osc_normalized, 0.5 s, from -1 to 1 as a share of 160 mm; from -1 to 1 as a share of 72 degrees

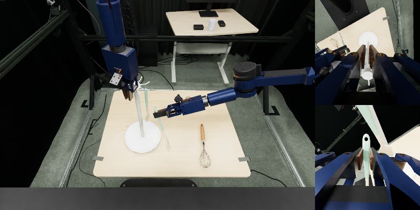R 380 2 312, -3 93 -37, 79 -20 -57, 13. L 390 106 412, 0 0 -100, 43 90 0, 8. Base. Camera 24 1 803, 63 0 -77, 0 -100 -1

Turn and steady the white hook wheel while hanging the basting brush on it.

[0.075, -0.036, 0.117, -0.017, -0.100, 0.042, 1.00, 0.040, 0.054, 0.002, -0.001, 0.004, -0.174, 0.78, 0.000, 0.000, 0.000]
